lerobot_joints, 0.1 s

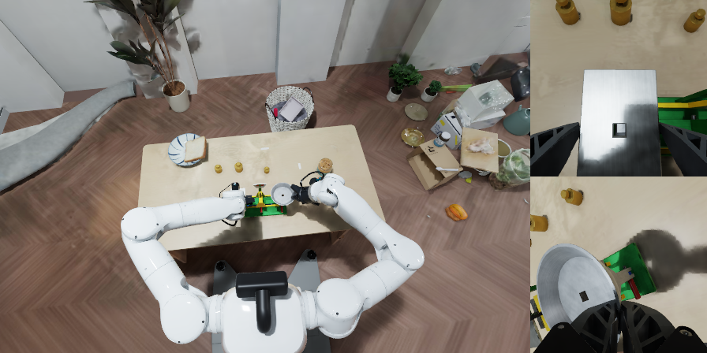R joints -31 -28 23 -104 164 23 -58, 443 -154 151, 24 44 -87, -42 -76 -50, 3. L joints -10 -54 28 -108 -149 4 62, 459 94 129, 43 1 -90, 2 -100 0, 68. Camera 1 -6 1289, 44 -2 -90, -5 -100 0
{"right_j1.pos": -30.8, "right_j2.pos": -27.5, "right_j3.pos": 22.7, "right_j4.pos": -103.7, "right_j5.pos": 164.5, "right_j6.pos": 23.2, "right_j7.pos": -57.7, "right_grip.pos": 4, "left_j1.pos": -10.0, "left_j2.pos": -54.3, "left_j3.pos": 27.9, "left_j4.pos": -108.2, "left_j5.pos": -149.2, "left_j6.pos": 4.3, "left_j7.pos": 62.1, "left_grip.pos": 86}

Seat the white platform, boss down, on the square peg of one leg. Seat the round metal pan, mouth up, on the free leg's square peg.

{"right_j1.pos": -30.8, "right_j2.pos": -27.5, "right_j3.pos": 22.7, "right_j4.pos": -103.7, "right_j5.pos": 164.5, "right_j6.pos": 23.2, "right_j7.pos": -57.7, "right_grip.pos": 0, "left_j1.pos": -10.0, "left_j2.pos": -54.3, "left_j3.pos": 27.9, "left_j4.pos": -108.2, "left_j5.pos": -149.2, "left_j6.pos": 4.3, "left_j7.pos": 62.1, "left_grip.pos": 39}
